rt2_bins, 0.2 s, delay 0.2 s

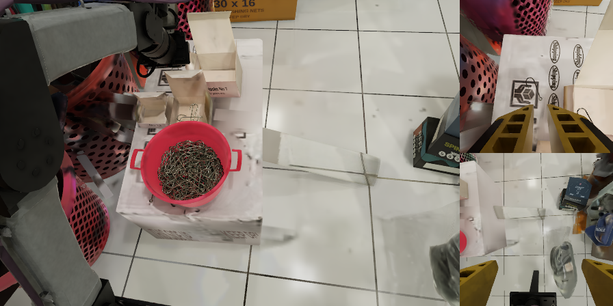R 273 -272 310, 46 1 -89, 1 -100 -1, 94. L 521 237 87, 57 10 -81, 18 -98 0, 14. Camera 65 3 547, 45 14 -88, 15 -99 -8

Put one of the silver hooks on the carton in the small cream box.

0 128 128 128 128 128 128 0 130 133 117 125 128 125 217
